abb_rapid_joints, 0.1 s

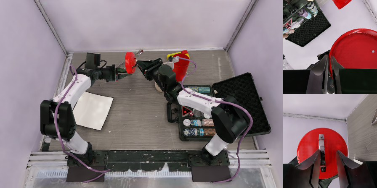R joints 39 94 60 29 13 79, 404 25 277, 89 45 -10, 1 -22 -98, 27. L joints -10 94 71 -24 45 -100, 374 91 242, 35 -79 -51, 81 -2 59, 4. Camera -167 5 971, 50 2 -87, 0 -100 -3
T_ROB_R: MoveAbsJ [39.4,94.3,59.7,29.1,12.6,79.1], vmax, fine, tool0;
T_ROB_R: g_MoveTo 26.8;
T_ROB_L: MoveAbsJ [-10.1,93.6,70.8,-23.8,45.4,-99.9], vmax, fine, tool0;
T_ROB_L: g_MoveTo 3.7;

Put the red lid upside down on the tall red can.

T_ROB_R: MoveAbsJ [39.9,94.4,60.5,31.5,12.1,78.6], vmax, fine, tool0;
T_ROB_R: g_MoveTo 22.9;
T_ROB_L: MoveAbsJ [-10.8,93.6,70.8,-24.1,46.3,-99.5], vmax, fine, tool0;
T_ROB_L: g_MoveTo 0.0;
